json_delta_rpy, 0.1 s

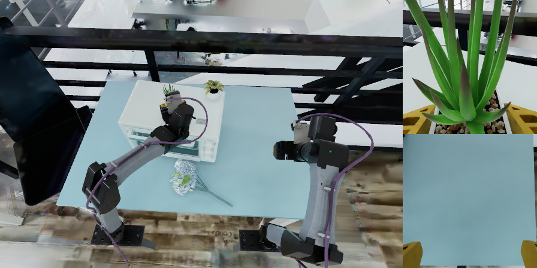R 271 -353 314, 48 0 -88, 0 -100 0, 79. L 472 100 314, 93 31 -21, 31 -95 0, 51. Camera -83 -32 979, 53 1 -85, 4 -100 1

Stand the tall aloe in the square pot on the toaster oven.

{"left": {"position": {"x": 0.0, "y": 0.0, "z": 5.1}, "rotation": {"roll": -0.3, "pitch": -0.4, "yaw": 0.0}, "grip": 0.49}}
